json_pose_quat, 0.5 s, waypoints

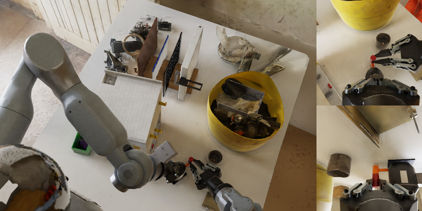R 410 -159 45, 43 72 -55, -86 51 0, 16. L 359 -132 85, 44 -24 -86, -47 -88 0, 0. Camera 43 -229 1156, 40 22 -89, 47 -88 0
{"right": {"position": [0.410, -0.159, 0.045], "rotation": [0.412, -0.435, 0.765, 0.234], "gripper": 0.016}, "left": {"position": [0.359, -0.132, 0.085], "rotation": [0.066, 0.936, -0.235, 0.254], "gripper": 0.000}}

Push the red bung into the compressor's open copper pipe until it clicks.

{"right": {"position": [0.409, -0.160, 0.040], "rotation": [0.409, -0.436, 0.766, 0.234], "gripper": 0.000}, "left": {"position": [0.355, -0.128, 0.092], "rotation": [0.061, 0.937, -0.235, 0.251]}}
